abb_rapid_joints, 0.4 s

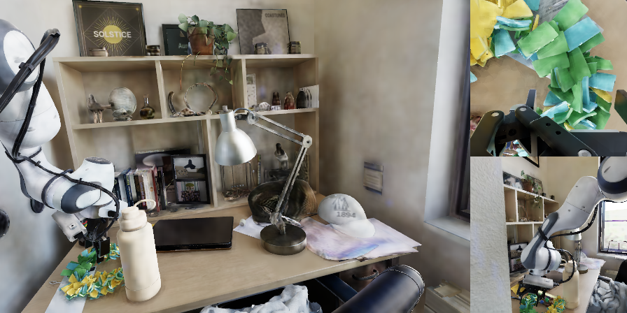R joints 28 28 6 -122 30 156 18, 485 365 53, -2 30 -95, 22 93 29, 81. Camera 47 -392 490, 89 42 -19, 41 -91 -7
MoveAbsJ [28.2,28.2,6.4,-121.9,30.1,156.0,17.6], vmax, fine, tool0;
g_MoveTo 81.1;

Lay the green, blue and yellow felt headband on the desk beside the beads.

MoveAbsJ [33.8,14.2,-0.9,-124.4,14.1,142.2,33.2], vmax, fine, tool0;
g_MoveTo 80.7;
